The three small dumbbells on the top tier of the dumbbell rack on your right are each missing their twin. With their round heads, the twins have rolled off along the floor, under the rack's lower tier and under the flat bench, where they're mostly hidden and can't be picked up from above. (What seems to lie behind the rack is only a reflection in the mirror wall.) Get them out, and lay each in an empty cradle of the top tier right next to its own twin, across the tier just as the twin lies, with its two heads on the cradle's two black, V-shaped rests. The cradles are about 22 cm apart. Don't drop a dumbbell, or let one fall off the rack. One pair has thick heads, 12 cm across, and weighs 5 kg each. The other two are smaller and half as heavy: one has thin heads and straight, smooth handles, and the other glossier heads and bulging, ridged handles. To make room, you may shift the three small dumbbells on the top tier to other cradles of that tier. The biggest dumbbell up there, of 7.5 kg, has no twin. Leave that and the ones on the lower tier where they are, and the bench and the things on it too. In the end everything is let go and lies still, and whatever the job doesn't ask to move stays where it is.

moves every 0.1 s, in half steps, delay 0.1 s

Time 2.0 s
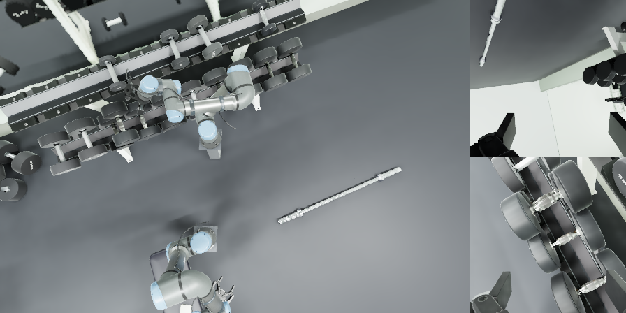C578 R361833399452587504505498600088 L496916150552531580423478559088

L543514532518498501500
L519506515508498502500
L504502504
hold
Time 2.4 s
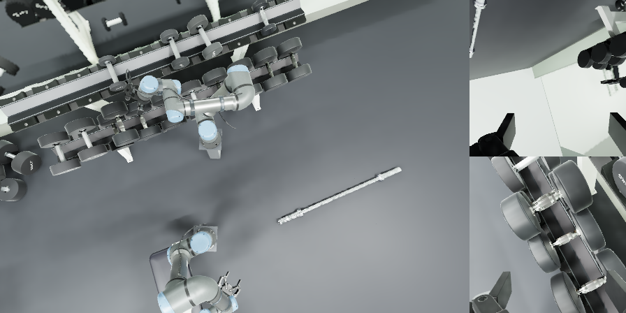C578 R361833399452587504505498600088 L501917154551525582422474557088

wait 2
L498504500
L492518498496494500500
L482542497490488500500
L472566493484480501500
L462588490480474501500
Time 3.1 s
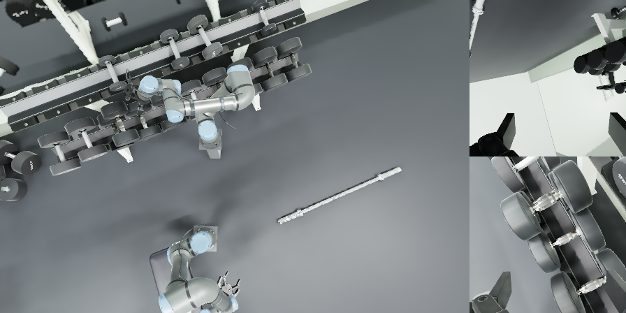C578 R361833399452587504505498600088 L498924153546529584419476553088

L453608482476466503500
L443630472472462505500
L432646463468458507500
L424660453464456508500
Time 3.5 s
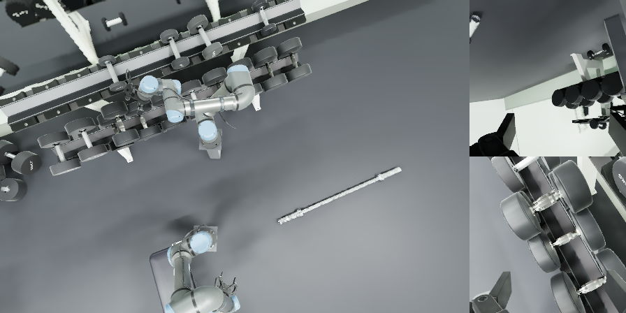C578 R361833399452587504505498600088 L488946148525545586409481537088

L417672442462452510500
L411680430460450512500
L406682418459450514500
L404680406457450516500
